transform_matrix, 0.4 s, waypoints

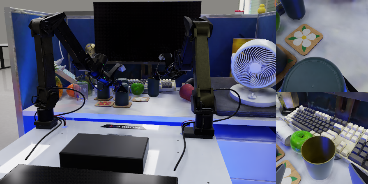R 489 -112 128, 69 64 -34, 68 -73 0, 87. L 324 64 80, 49 -66 -57, -81 -59 0, 67. Camera -877 -197 362, 96 15 -23, 15 -99 0
right matrix: 0.244 0.682 0.689 0.489 0.231 -0.731 0.642 -0.112 0.942 0.002 -0.336 0.128; gripper: 0.087
left matrix: 0.332 -0.808 0.486 0.324 -0.463 -0.589 -0.663 0.064 0.822 -0.005 -0.570 0.080; gripper: 0.067

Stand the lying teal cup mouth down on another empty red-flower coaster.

right matrix: 0.243 0.682 0.690 0.490 0.229 -0.732 0.642 -0.113 0.943 0.002 -0.333 0.128; gripper: 0.088
left matrix: 0.321 -0.819 0.476 0.322 -0.459 -0.574 -0.678 0.063 0.828 -0.001 -0.561 0.080; gripper: 0.054
